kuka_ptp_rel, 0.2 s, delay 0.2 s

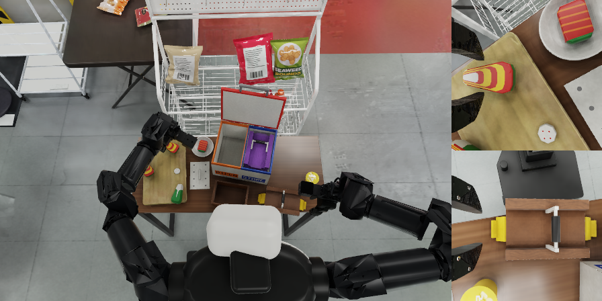R joints -94 -83 122 -136 -29 53 33, 280 -301 65, 4 17 -99, 98 -19 0, 47. L joints -63 34 -68 -60 -37 -2 -78, 573 299 61, 8 16 -98, -86 51 1, 51. Camera 9 43 1347, 38 0 -93, -3 -100 -1

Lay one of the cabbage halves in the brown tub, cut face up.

R: GRIP(47.8)
L: PTP_REL {A1 0.13, A2 0.10, A3 0.07, A4 -0.27, A5 -0.03, A6 0.15, A7 0.06}
L: GRIP(46.8)
